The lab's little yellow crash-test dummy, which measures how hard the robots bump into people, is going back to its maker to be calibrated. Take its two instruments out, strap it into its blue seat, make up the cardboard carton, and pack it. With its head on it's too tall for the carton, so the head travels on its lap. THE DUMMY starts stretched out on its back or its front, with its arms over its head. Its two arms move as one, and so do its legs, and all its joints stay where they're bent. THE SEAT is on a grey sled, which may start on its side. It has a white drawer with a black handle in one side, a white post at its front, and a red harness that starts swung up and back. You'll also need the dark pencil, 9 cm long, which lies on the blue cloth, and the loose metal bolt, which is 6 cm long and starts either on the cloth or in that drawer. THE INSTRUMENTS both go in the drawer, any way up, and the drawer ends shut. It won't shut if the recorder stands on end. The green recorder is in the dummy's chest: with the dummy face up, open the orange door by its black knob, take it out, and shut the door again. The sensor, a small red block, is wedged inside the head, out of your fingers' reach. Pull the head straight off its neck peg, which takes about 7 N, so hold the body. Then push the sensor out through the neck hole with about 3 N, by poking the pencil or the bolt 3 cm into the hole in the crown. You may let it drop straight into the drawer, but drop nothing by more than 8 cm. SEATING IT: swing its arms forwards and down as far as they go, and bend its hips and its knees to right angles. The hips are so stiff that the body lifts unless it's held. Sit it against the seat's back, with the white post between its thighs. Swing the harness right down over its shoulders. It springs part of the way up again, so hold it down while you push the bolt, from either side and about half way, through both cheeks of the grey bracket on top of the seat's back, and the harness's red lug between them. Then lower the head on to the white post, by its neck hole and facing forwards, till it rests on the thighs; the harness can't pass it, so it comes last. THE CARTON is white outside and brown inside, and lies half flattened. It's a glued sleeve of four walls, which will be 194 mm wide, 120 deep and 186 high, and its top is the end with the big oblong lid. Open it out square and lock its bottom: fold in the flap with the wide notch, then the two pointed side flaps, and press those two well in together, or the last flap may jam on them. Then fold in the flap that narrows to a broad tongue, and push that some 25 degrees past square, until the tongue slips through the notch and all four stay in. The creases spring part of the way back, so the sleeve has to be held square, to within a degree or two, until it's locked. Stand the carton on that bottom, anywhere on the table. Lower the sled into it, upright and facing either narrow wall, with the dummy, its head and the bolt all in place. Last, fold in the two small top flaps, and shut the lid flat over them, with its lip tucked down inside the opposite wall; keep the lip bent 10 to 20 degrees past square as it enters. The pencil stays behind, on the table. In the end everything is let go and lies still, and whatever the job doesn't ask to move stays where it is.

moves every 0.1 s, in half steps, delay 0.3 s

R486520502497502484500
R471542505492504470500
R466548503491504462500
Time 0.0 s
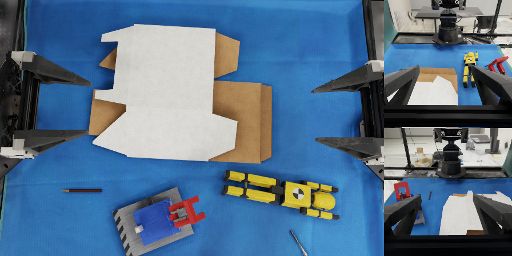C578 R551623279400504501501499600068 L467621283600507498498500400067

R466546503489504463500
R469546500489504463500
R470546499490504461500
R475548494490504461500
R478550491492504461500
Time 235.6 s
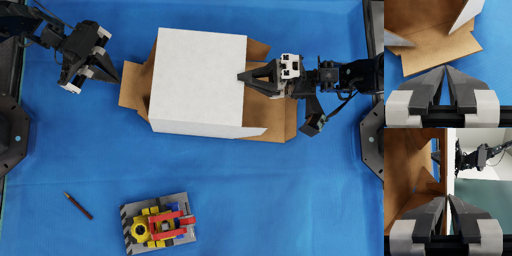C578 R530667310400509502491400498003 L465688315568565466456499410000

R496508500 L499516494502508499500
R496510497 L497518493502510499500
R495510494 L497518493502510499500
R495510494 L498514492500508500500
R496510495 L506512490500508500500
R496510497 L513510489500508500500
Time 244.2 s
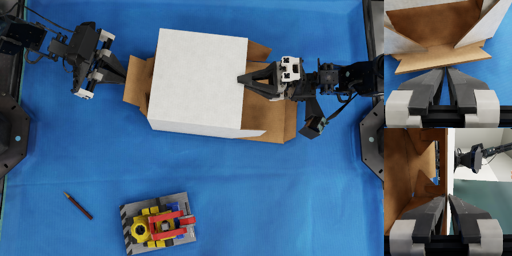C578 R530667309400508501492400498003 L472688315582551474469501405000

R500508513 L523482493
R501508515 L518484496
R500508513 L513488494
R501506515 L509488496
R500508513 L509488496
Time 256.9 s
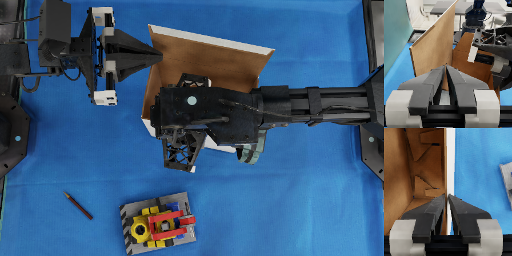C578 R505653280515599507481510402002 L495630308599510506506500400000

R496506506 L508500567
R496504506 L509512569
R496504506 L506512559
R495504507 L500502538
R495504507 L498498514
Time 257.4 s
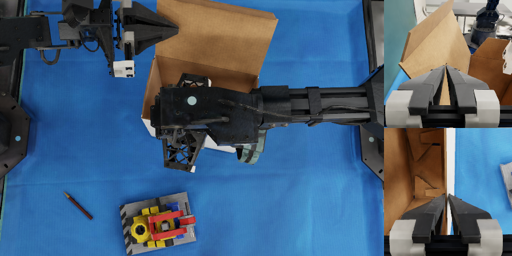C578 R505653280515599507481510402002 L500632321599510506506500400000

R496504506 L471486500
R496502506 L444482494
R496504506497500499525 L426476489
R496504506497500499525 L421480485
R496496506496500502517 L439488474499502507514
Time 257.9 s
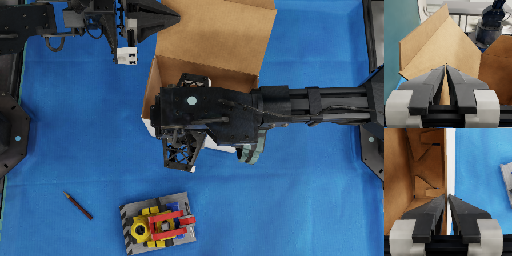C578 R505653280515599507481510402002 L498632325599510507507500400000

R497484508 L454494469495504513512
R495462507501502511500 L468500462494506516521
R491440504502500519500 L475502461496506515513
R489424501503502525500 L482502458496510515520
R488410499503502530500 L486502453496510515514
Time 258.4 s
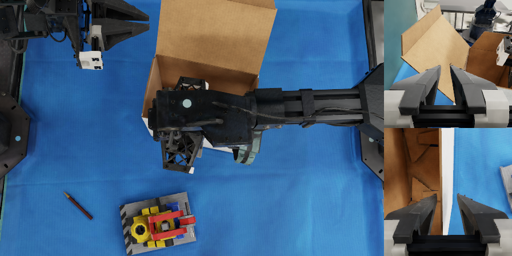C578 R505656280517598506481509402026 L486628319599514504505496400016

R498428492497516526488 L491498453498510514520
R508446485490526520488 L495492453500512513514
R515460481484534517480 L498486454500512513520
R518466478483538515485 L499484456502512513513
R520468481481540516500 L502486453503514512507
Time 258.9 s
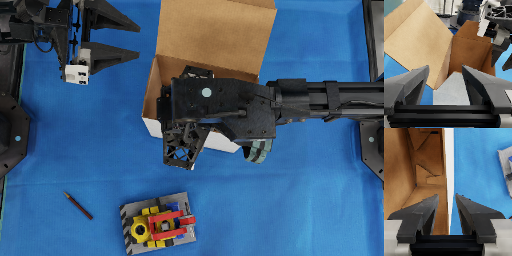C578 R503645280503600505473506404015 L484628310597525496499491400048

R521466483481540516500 L502484454503512510500
R521468483480542514500 L504484454501512511500
R521470483480542514500 L507484454502512513500
R520470481480540514500 L507486454503512512500
R521470483480540514500 L505488455503512512500
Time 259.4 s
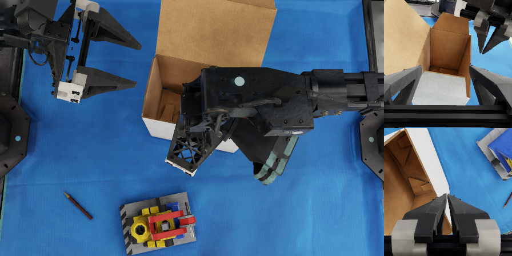C578 R507642275494600493446491416000 L484626299593534486490486401061

R521472483479540512500 L505490455503512512500
R522472485479540512500 L506490457503510512500
R522472485479540512500 L506494457502510514500
R523472487479542512500 L507494459502510514500
R523476487478542510500 L507500459505508515500
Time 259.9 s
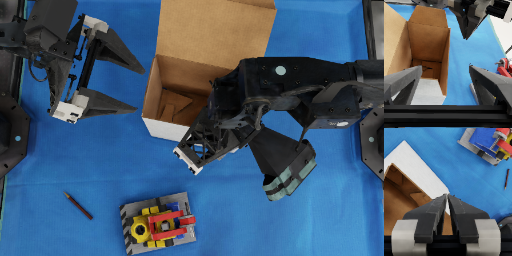C578 R512638271482597483425476438000 L485625288587544477483483403061

R523474487478542510500 L508500461505508515500
R522476490479540512500 L508502461505506515500
R521476492479540512500 L509502464505504515500
R522478491477540511500 L509504464505504515500
R522482494477542511500 L508506465505504515500
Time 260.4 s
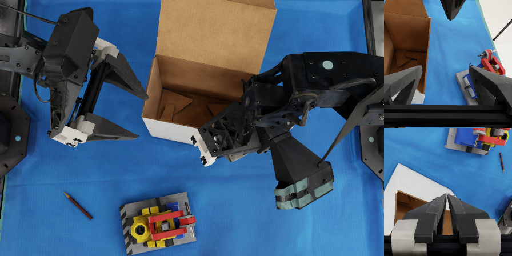C578 R517634268470593478413464468000 L486626278578555471480479404061

R522480496477542511500 L509508467507502514500
R522482500476542510500 L509510469510500515500
R521484499476540510500 L510512471510498515500
R521486503476540510500 L510512471509498514500
R520488506476540510500 L508512471509496514500
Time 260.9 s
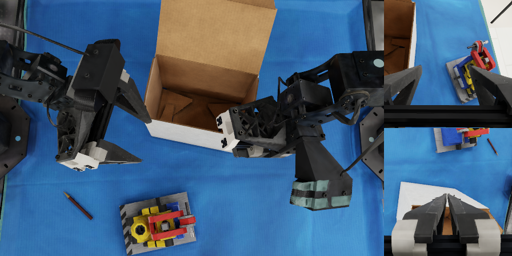C578 R523631267456587476411455501000 L487629269568567471482477404061

R520490508476540510500 L508514471509496514500
R520490510476542510500 L508512471511496513500
R521492512476542510500 L510514471511494513500
R520494513477540511500 L510514471512492512500
R520494515477538511500 L509516469512492512500
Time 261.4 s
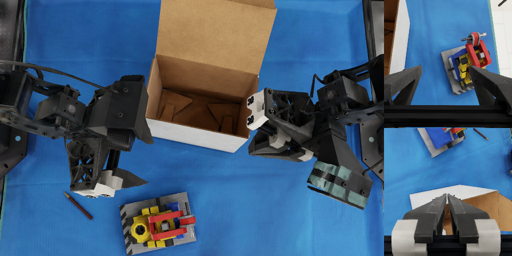C578 R528629268444580477419453535000 L488634262558578476489478403061

R519496517477538511500 L508516470511492510500
R519500520476540510500 L508516470511492510500
R518502523476540510500 L506514466513490509500
R518504523476538510500 L505514464512490507500
R518504524475538512500 L503514461512490507500
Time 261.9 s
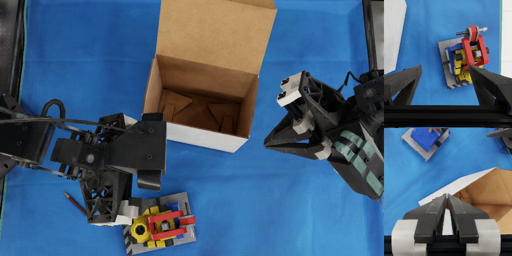C578 R534628271432571483437456564000 L489640255548587486500484401061

R519506526475538512500 L501514462512488507500
R518506529477538511500 L500512458513488505500
R518510529477538511500 L495510453513488505500
R517512530477538511500 L494508450512490503500
R517512532477536511500 L488510448511488504500
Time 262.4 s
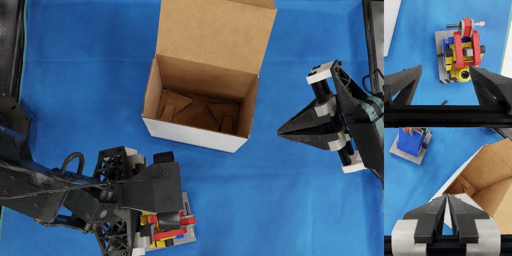C578 R539629275424564491460464584000 L488646247540592497511492401061

R518516529476536510500 L495502467507494501500
R517516532477536511500 L502492486
R517518530478532510500 L508486503502500495500
R514516524482526509500 L509486505501500493500
R510514522486522507500 L507486505499500494500
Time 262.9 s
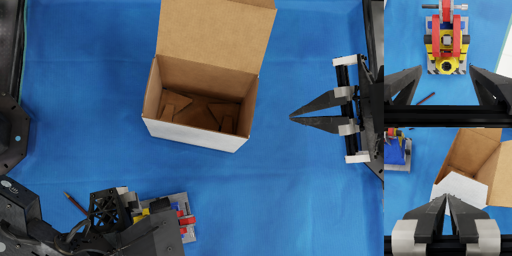C578 R546631282417556505493481598000 L485650236533594507519500402061

R502512514493514503500 L508488503499500494500
R501510511495512503500 L505486502
R501512511492512502500 L505488502
R502512508492512502500 L504488503
R502512508490512503500 L504492503
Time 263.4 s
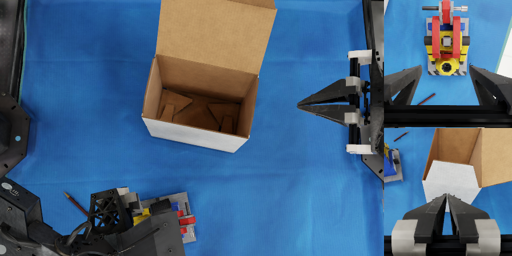C578 R549633286416553513510491599000 L486650237534594507519501402061

R502512508493510503500
R500510504495506503500
R496508500
R495508498
R493504499
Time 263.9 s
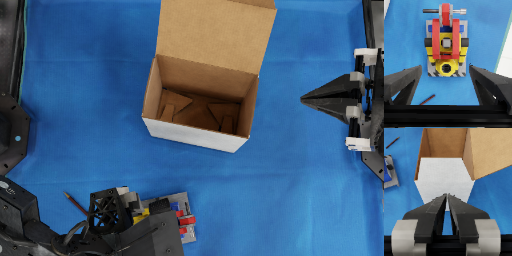C578 R551635289416551518520498598000 L486649237536593507519500402061

R492504497
R493506499
R495506498
R496504500
hold
